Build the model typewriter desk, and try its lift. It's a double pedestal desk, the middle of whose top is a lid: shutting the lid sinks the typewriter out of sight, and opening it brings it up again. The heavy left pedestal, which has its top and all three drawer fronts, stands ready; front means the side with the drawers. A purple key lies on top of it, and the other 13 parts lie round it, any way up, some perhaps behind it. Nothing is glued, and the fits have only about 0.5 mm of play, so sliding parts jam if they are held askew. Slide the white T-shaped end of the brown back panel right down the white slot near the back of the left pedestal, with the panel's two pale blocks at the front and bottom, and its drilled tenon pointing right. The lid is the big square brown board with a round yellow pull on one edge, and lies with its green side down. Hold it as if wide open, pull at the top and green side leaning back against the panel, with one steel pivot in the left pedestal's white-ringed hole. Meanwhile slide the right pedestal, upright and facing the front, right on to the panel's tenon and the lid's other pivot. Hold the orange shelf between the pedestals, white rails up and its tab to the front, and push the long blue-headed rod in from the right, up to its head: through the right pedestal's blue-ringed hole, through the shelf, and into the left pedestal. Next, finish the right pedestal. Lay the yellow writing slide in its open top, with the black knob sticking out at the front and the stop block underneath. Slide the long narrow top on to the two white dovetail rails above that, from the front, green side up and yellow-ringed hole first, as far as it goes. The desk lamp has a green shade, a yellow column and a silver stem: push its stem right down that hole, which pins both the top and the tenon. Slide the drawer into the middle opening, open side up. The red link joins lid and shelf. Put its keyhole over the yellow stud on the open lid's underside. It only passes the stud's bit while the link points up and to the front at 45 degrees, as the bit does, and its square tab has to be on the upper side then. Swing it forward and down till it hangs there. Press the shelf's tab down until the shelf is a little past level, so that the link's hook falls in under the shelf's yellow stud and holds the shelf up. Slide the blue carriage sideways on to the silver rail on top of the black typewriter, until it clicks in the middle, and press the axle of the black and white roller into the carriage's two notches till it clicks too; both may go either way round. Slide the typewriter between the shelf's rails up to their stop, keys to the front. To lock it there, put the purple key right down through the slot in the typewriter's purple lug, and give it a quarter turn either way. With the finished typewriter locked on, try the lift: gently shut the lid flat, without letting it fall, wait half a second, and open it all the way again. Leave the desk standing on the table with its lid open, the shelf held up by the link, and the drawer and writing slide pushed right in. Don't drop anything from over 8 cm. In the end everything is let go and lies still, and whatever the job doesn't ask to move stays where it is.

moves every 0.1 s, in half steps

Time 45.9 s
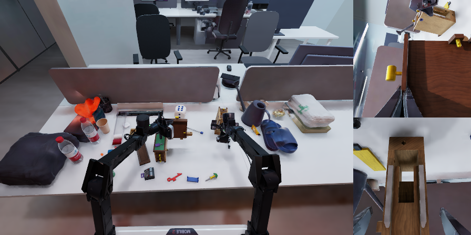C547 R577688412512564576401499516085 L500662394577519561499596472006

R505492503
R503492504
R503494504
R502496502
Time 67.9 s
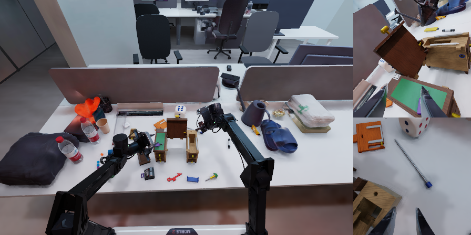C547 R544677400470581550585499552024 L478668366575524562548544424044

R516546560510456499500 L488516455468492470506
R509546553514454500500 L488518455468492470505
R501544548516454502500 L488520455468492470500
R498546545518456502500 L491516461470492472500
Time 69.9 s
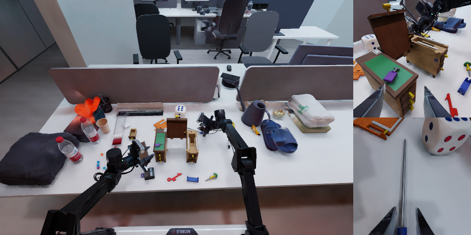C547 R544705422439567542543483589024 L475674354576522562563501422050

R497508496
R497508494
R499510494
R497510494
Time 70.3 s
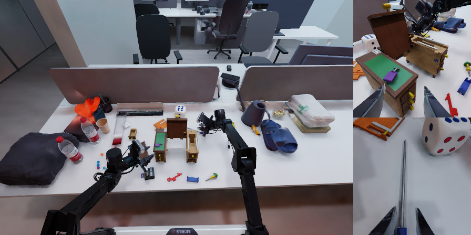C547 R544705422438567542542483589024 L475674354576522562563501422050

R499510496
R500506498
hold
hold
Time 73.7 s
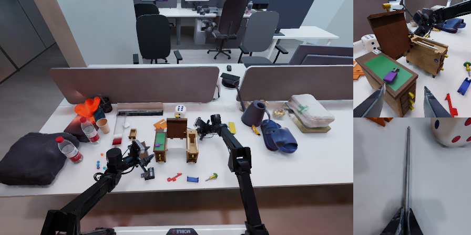C547 R540717423438567541541483590006 L475674354576522562563501422050

R500498500500500500495
R500498500500500500495
R506480497
R509464493
R533442475502504500495
R557432462502508500495
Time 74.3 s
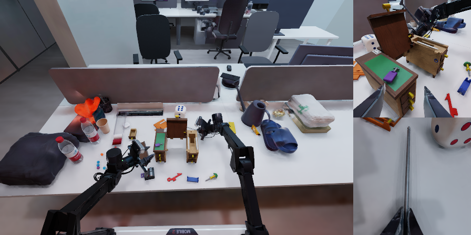C547 R543712419439568541542485589006 L475674354576522562563501422050

R565438461504510499495
R568450466506512501495
R562462463504510499495
R537474477502506500495
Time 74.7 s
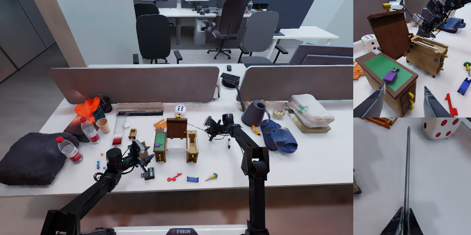C547 R555703412442568546549484586006 L475674354576522562563501422050

R537474475502506500495
R548476465502506500495
R559470458500508498495
R543474476504506499495
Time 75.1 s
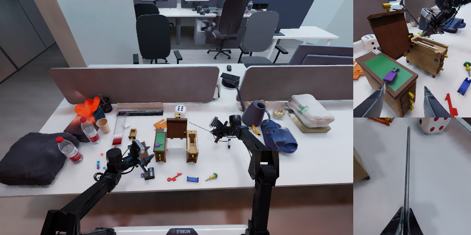C547 R562699406444568548552484584006 L475674354576522562563501422050

R540480470497496496495
R543484458489488493495
R553478444485482492495
R539480460491486495495
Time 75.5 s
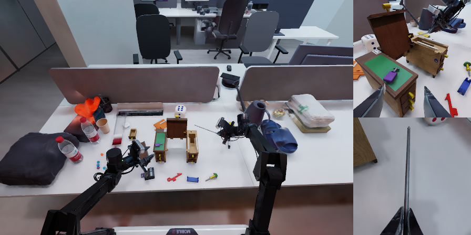C547 R572694399447573542548486586006 L475674354576522562563501422050

R534484457492486497495
R535484449488484500495
R548478439486482500495
R536484457490488501495
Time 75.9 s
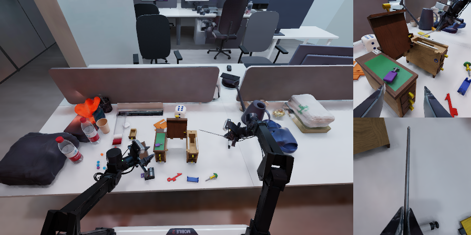C547 R579692392446577534542490590006 L475674354576522562563501422050

R530488452491486505495
R531486443491484507495
R544484435489484510495
R532488453491490507495
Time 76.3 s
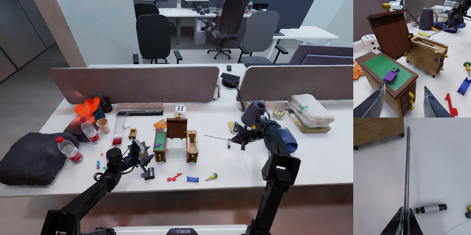C547 R589690382443578525536497593006 L475674354576522562563501422050

R519492447493488509495
R515496435492486513495
R526496422490486516495
R519496447494490513495
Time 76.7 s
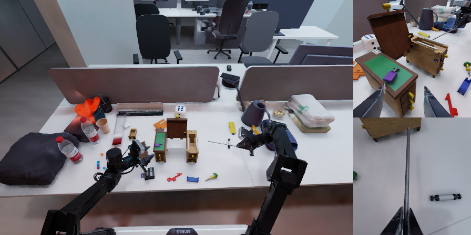C547 R594689372438577517530503595006 L475674354576522562563501422050

R486508454496484515495
R460516457497476519495
R460520455495476519495
R472510472496484515495
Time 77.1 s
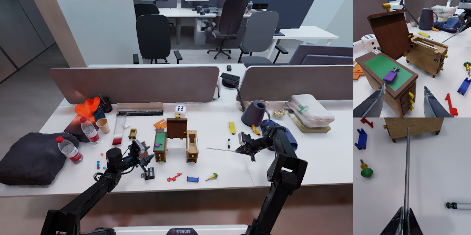C547 R590692365432573508518506598006 L475674354576522562563501422050

R473512481496486513495
R468512488496486513495
R466512490494486513495
R473508492496488513495
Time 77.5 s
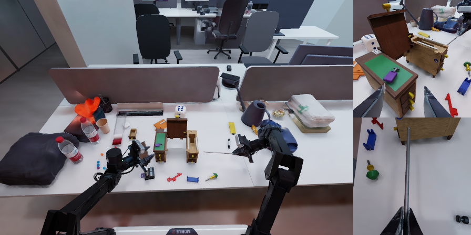C547 R586694364429570501508507599006 L475674354576522562563501422050

R477506493495492511495
R483504492495494511495
R483502494495494511495
R481504495495494511495
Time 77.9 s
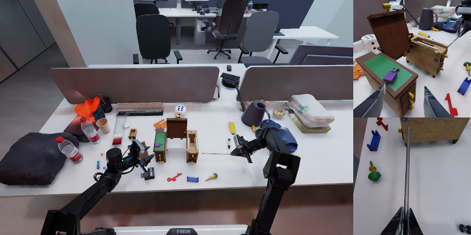C547 R583696363427568497504508600006 L475674354576522562563501422050

R479504495495492511495
R481502495495494509495
R487500494495498509495
R491498495495500507495
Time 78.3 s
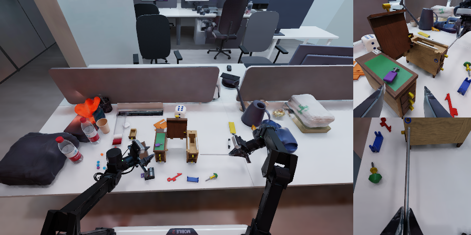C547 R582696363426567495500508600006 L475674354576522562563501422050

R493498495495502507495
R493498495495502507495
R493500495495502507495
R495500495497500505495
R497500496
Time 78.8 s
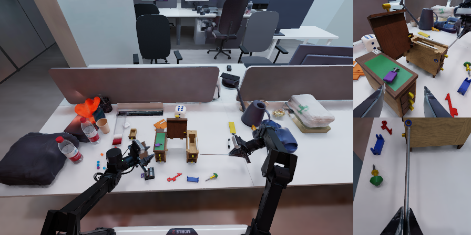C547 R581696363425566494500509600006 L475674354576522562563501422050

hold
hold
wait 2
R494500499
R488502500498502500495
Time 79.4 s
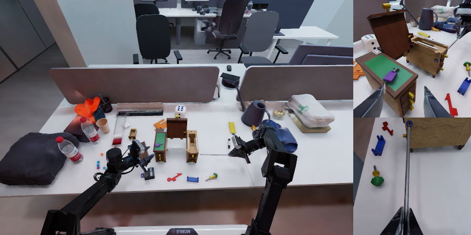C547 R580697362424565493500510599006 L475674354576522562563501422050

R486500500
R492496503
R498494502
R500494502
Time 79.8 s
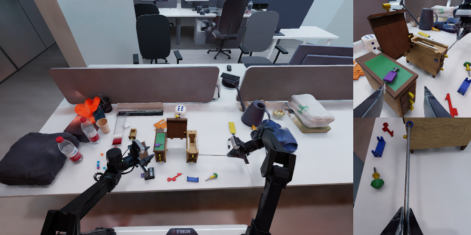C547 R579697362424565493500511599005 L475674354576522562563501422050

R500494502
R501494504
R501494504
R500496502
R500496502
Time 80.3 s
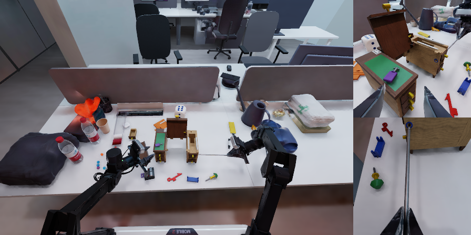C547 R579697363424565494500510599005 L475674354576522562563501422050

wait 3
R496500501
R492500499
R488500500
R486500500
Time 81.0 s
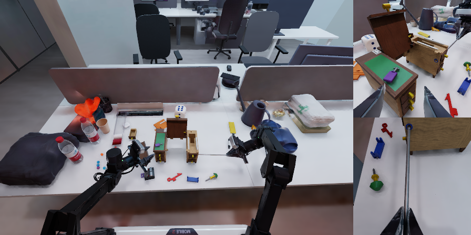C547 R578696363424565494500510600005 L475674354576522562563501422050

R488502500
R488502500
R494500501
hold
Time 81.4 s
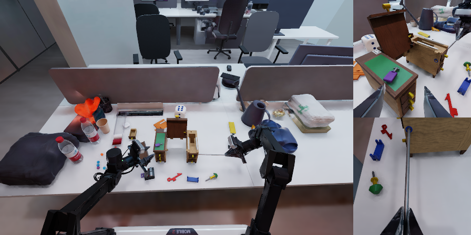C547 R576696363424565494500510599005 L475674354576522562563501422050

hold
hold
R488500500
R476502499
R468502500
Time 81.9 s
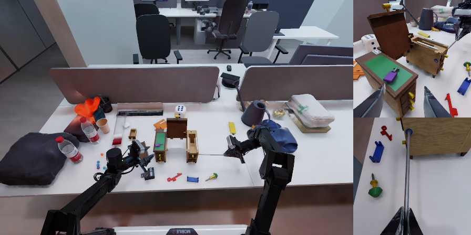C547 R573696363424565494500510600005 L475674354576522562563501422050

R468502500
R480500501
R484500500
R484502500
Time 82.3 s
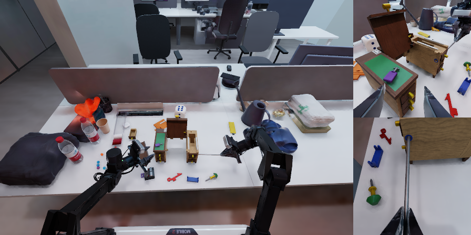C547 R569696363425565494500510599005 L475674354576522562563501422050

R480502501
R486500502
R488500502
R488500500
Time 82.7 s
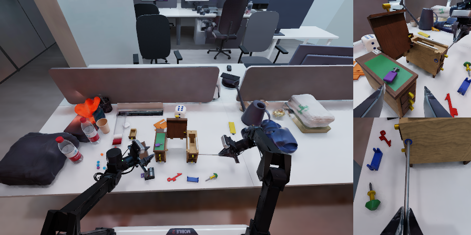C547 R566696363425565494500510599005 L475674354576522562563501422050

R484502500
R484500500
R490502501
hold
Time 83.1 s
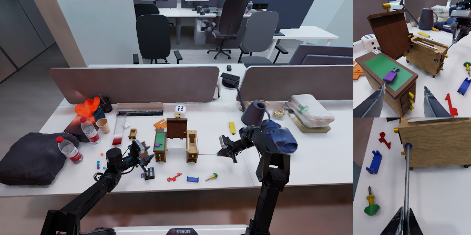C547 R564696363425565494500510599005 L475674354576522562563501422050

hold
hold
R500502500500500500514
R500500500500500500511
R500500500500500500508
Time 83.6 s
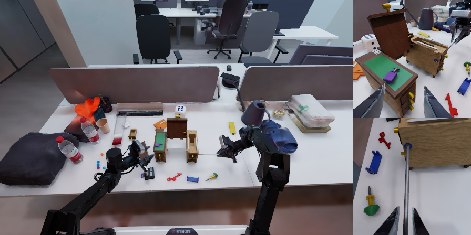C547 R564696363425565494500510599016 L475674354576522562563501422050

hold
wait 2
R514488500 L488502518498496502500
R529476502 L474504534499492504500
R538470501 L463510554497490505500
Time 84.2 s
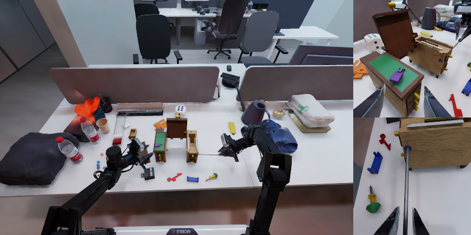C547 R566693364424565495501509600016 L472674358574523563565501424050

R540476499 L458514562497488505500
R534482495 L465512555497490505500
R538494495499500496494 L467512557497492505500
R548506493503504492494 L466516563497492506500
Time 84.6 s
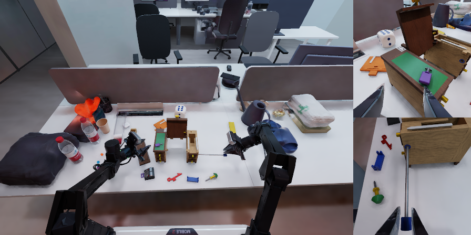C547 R573689364424565496502509600012 L465676369569526567569501428050

R554510495505504489500 L465520565495492507500
R548524495506502487489 L467524565495494505500
R538538495508498487489 L471526567495496505500
R530548496508496487500 L474528564495496505500
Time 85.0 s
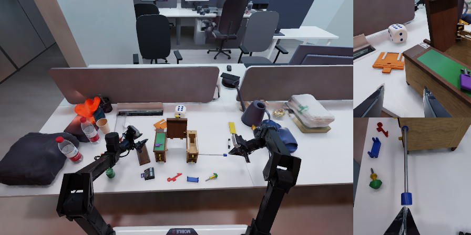C547 R580692363427568500505506600000 L460681381566530569572500431050

R518536498507496489500 L481528565497498505500
R506524499507494491500 L483532567497498505500
R496518499505492493500 L485536565495498505500
R498512498503494494500 L490538562495500505500
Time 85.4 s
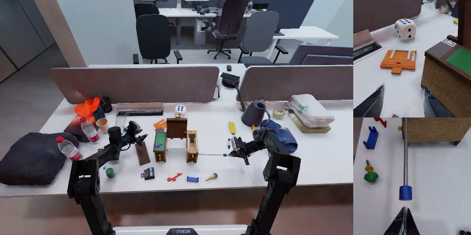C547 R581698363429571501503502600000 L457687395565533568572500431050

R502508498501496496500 L497542563495502505500
R506506499 L500544561495502505500
R506504497 L510546555495504505500
R506504497 L518548554497506505500
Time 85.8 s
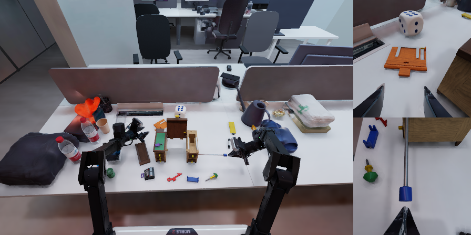C547 R581698363429571501502501600000 L457696406566537566571499430050

R506504497 L521548550497506505500
R504504497 L512530529497504505500
R502502500 L513524520
R502502500 L513520522499504504500
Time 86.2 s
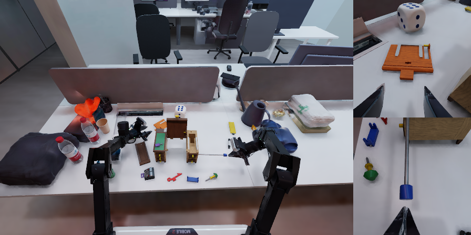C547 R581698363430572500501501600000 L460702412567539563569499428050

L517526524
L515524518498504502500
L510518515
L505512509
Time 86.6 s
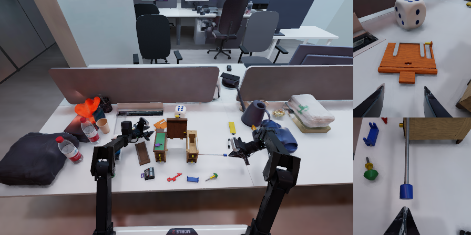C547 R581698363430572500501501600000 L463707416568540562568499426050

L507508507498502502500
L507508507
L509510507
L509514507498502502500
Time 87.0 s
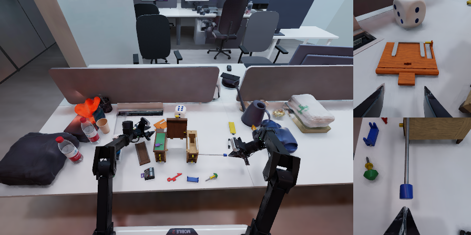C547 R581698363430572500501501600000 L464708417568541561567499426050

L507512509
L505506505
hold
hold
